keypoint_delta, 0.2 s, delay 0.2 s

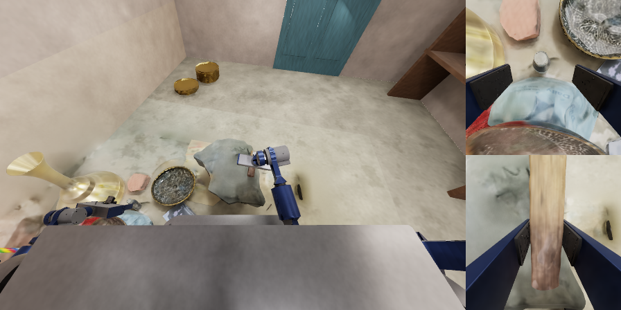R 107 669 428, 5 88 48, 98 5 -18, 36. L -589 822 263, 5 90 43, 99 1 -12, 85. Base. Camera 973, 1 81 59, 100 -1 0

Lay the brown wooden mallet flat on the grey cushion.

R480498500531500497460497511 L500500500505500499496500500 B500500500
